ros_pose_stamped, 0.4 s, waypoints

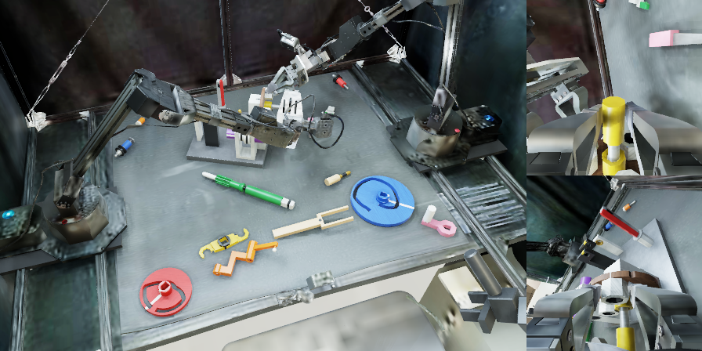R 224 -71 123, -7 92 -37, 55 -28 -79, 30. L 176 -114 88, 83 -41 -38, -34 17 -92, 19. Camera -712 228 864, 64 -19 -74, -29 -96 0
right_pose: {position: {x: 0.2244, y: -0.0706, z: 0.1226}, orientation: {x: -0.789, y: -0.254, z: -0.133, w: 0.543}}
right_gripper: {position: 0.0299}
left_pose: {position: {x: 0.1761, y: -0.1144, z: 0.0885}, orientation: {x: -0.436, y: 0.707, z: -0.473, w: 0.294}}
left_gripper: {position: 0.0191}

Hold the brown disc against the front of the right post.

right_pose: {position: {x: 0.2239, y: -0.0709, z: 0.1229}, orientation: {x: -0.787, y: -0.259, z: -0.134, w: 0.543}}
right_gripper: {position: 0.0238}
left_pose: {position: {x: 0.1784, y: -0.1068, z: 0.0885}, orientation: {x: -0.436, y: 0.706, z: -0.472, w: 0.296}}
left_gripper: {position: 0.0131}
